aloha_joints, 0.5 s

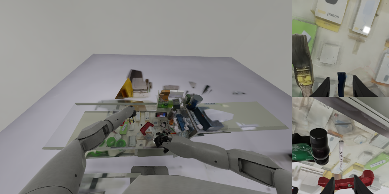R joints -27 -42 82 103 101 34 44, 366 -51 91, 29 17 -94, -52 86 0, 24. L joints 43 24 -75 -44 110 32 -39, 652 227 17, 18 6 -98, 30 -95 0, 27. Torso joints -63. Base. Camera 159 61 941, 66 0 -75, 0 -100 1
[0.755, 0.425, -1.304, -0.772, 1.921, 0.551, -0.680, 0.30, -0.479, -0.729, 1.440, 1.791, 1.759, 0.596, 0.762, 0.27, -0.063, 0.000, 0.000, 0.000]

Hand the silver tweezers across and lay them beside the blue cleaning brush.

[0.755, 0.424, -1.304, -0.768, 1.921, 0.551, -0.680, 0.31, -0.479, -0.731, 1.440, 1.789, 1.759, 0.598, 0.762, 0.27, -0.063, 0.000, 0.000, 0.000]
